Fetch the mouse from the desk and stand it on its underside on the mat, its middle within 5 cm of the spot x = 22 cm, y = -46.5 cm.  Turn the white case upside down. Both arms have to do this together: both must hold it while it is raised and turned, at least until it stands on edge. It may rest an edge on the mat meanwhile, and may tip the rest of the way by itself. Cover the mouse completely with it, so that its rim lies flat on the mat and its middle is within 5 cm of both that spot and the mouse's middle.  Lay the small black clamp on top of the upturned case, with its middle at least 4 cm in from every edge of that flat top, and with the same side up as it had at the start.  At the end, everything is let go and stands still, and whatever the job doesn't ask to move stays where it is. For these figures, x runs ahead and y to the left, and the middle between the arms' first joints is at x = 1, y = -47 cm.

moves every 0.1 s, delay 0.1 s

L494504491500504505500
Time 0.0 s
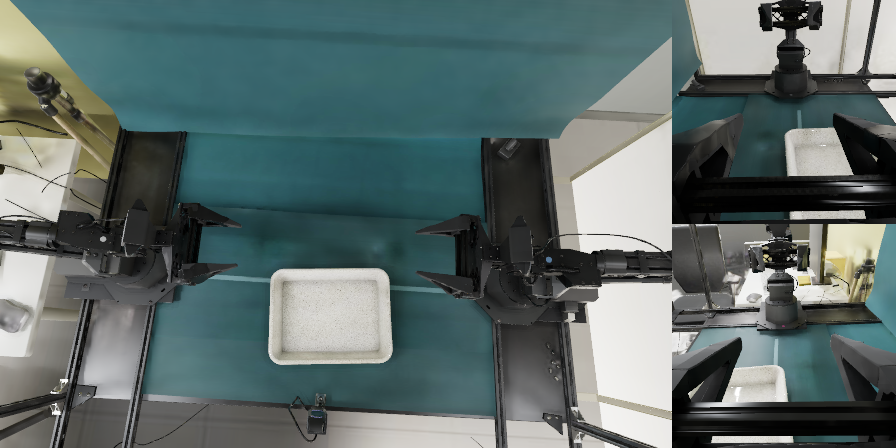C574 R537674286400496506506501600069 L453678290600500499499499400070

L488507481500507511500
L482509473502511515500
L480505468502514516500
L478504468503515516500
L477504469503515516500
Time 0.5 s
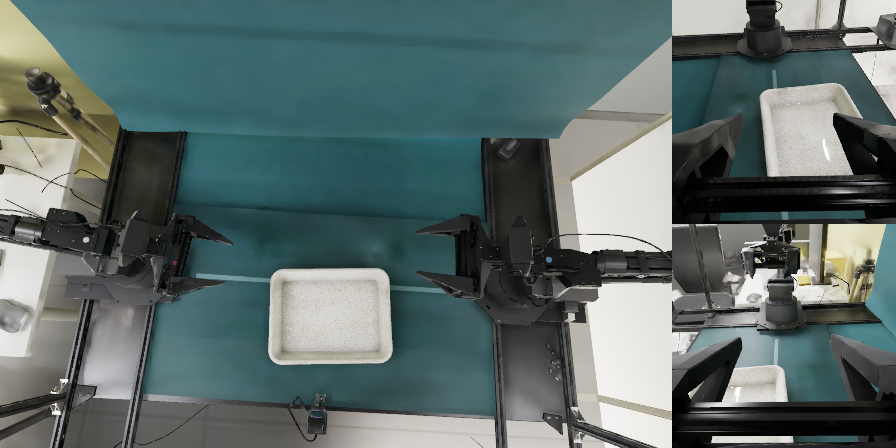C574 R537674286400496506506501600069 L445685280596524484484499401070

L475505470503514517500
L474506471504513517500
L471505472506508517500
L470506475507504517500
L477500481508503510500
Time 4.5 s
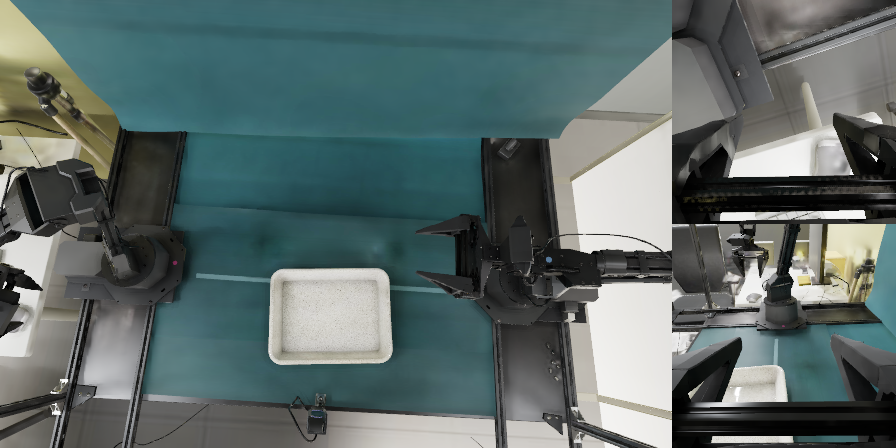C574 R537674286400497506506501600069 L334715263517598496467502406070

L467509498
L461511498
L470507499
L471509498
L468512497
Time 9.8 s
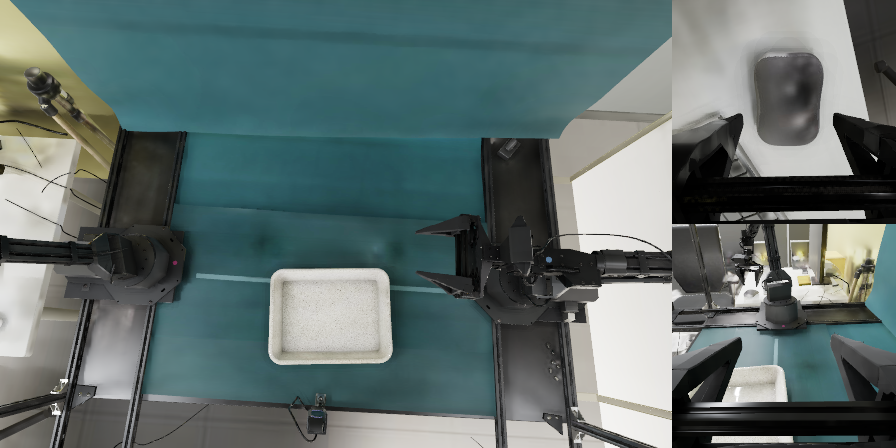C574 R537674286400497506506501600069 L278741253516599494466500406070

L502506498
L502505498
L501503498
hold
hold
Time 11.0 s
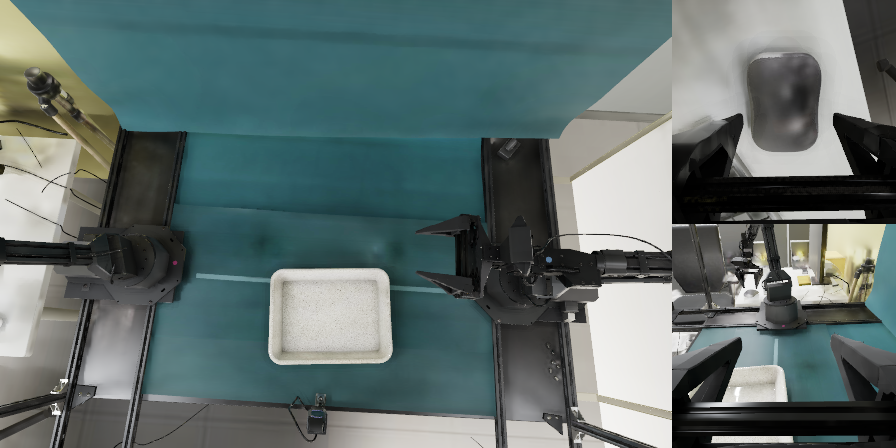C574 R537674286400497506506501600069 L278745253516599495464501407070

L502513504
L502513504
L502514504
L502514505
L502513505
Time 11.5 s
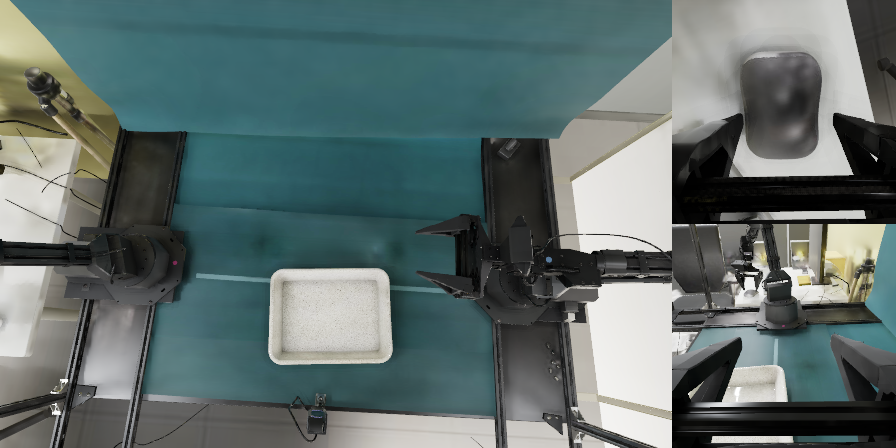C574 R537674286400497506506501600069 L277750252515599494464500407070

L502511505
L503511505
L503512504
L503513503
L503509504
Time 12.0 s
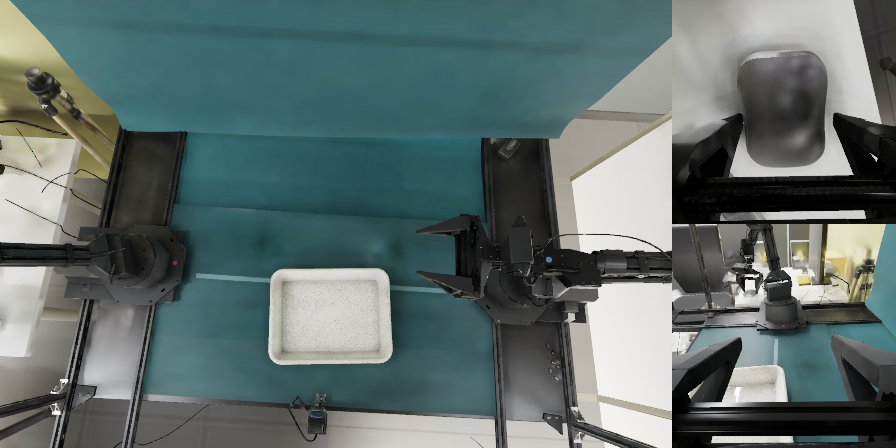C574 R537674286400497506506501600069 L276754253515599494463500407070

L504505504
L504503504
L504503504
L504503504
L504503504
L502502504
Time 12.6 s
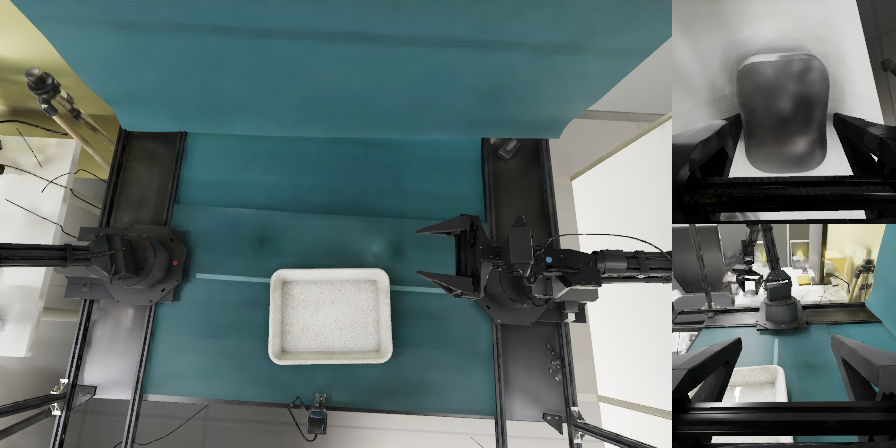C574 R537674286400497506506501600069 L277755253516599494463501407070

L501502503
L500501502
hold
hold
hold
L500500500500500500473
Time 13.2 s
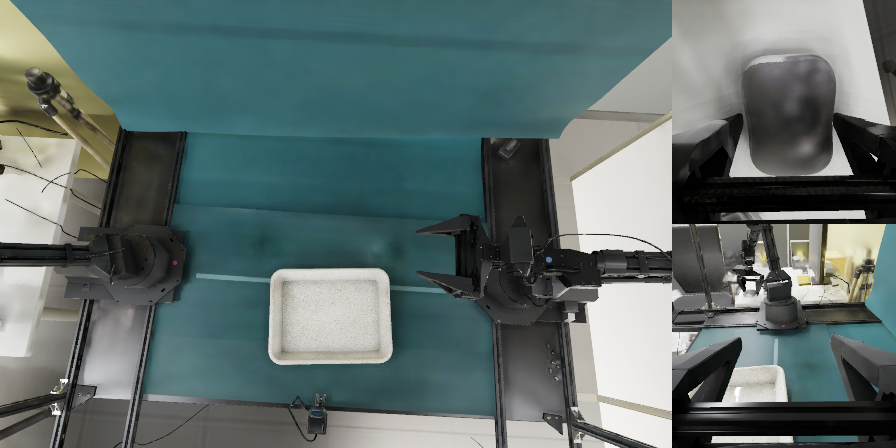C574 R537674286400497506506501600069 L277755253517598494463501407070

L500500500500500500473
L500500500500500500481
L500500500500500500481
L500500500500500500481
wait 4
L509482502
L518465504
L533452505500498501490
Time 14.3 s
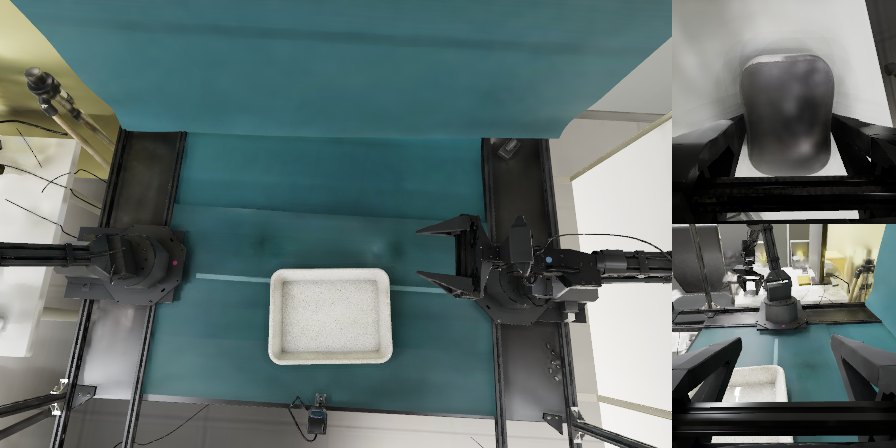C574 R537674286400497506506501600069 L281752254519598495463502407062

L543448505499497502490
L544457504499497502490
L542468501500497502490
L540474501500497501490
L529481499
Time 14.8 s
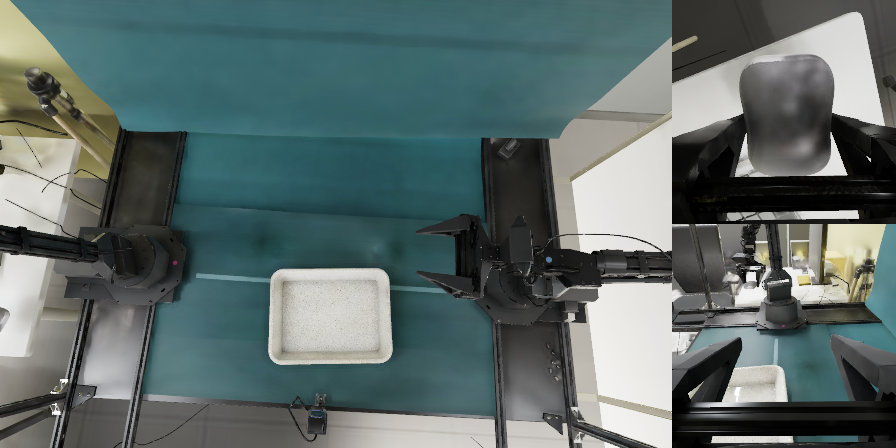C574 R537674286400497506506501600069 L298736257517598495466501406062

L529483500
L534484501500498501490
L539482501
L530486500
L530487500500498500490
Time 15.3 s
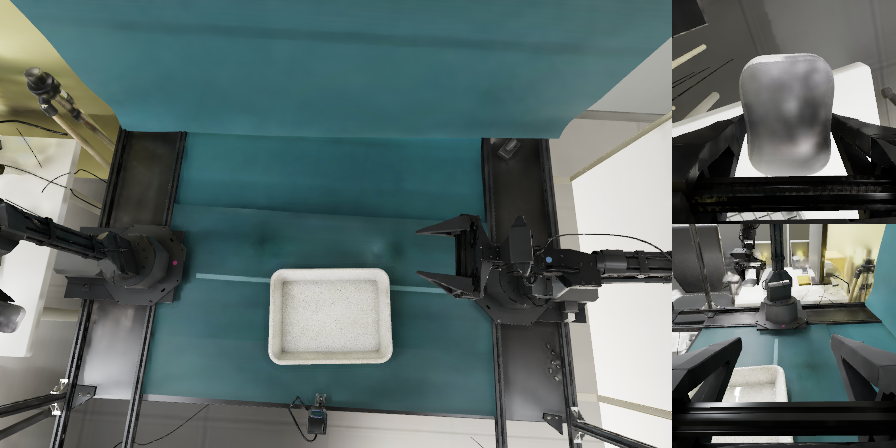C574 R537674286400497506506501600069 L312729258517599495469501405062

L535488501
L541487501500498500490
L531490499
L531491500500498500490
L535491501500498499490
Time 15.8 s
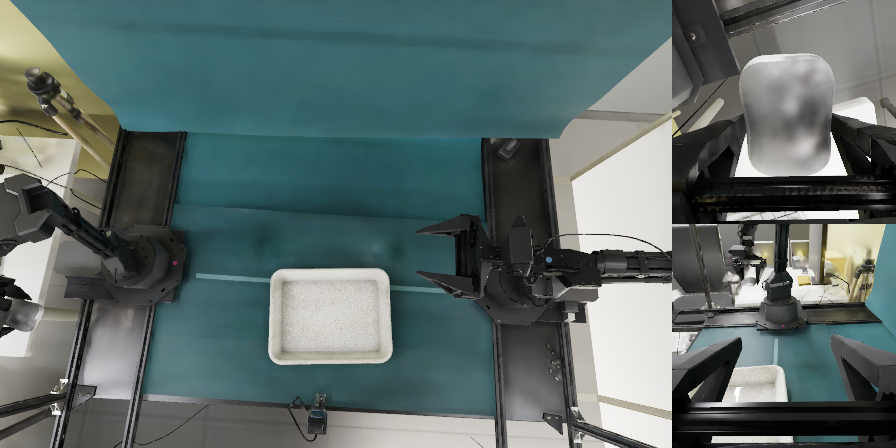C574 R537674286400497506506501600069 L326725259516599495471500404062

L541489501
L532493500500498499490
L532494500
L536494500501498499490
L541493500
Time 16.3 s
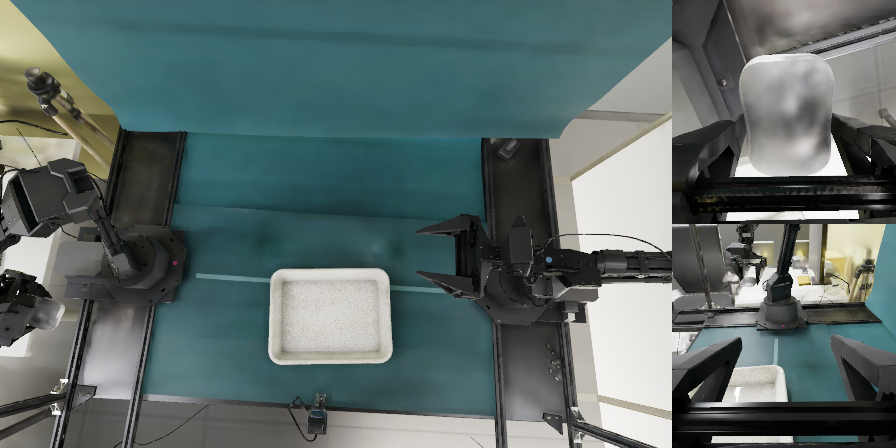C574 R537674286400497506506501600069 L341721260516599496473500404062

L532495499500497499490
L532496500
L537497500501498499490
L542496500501497499490
L533498500501497499490
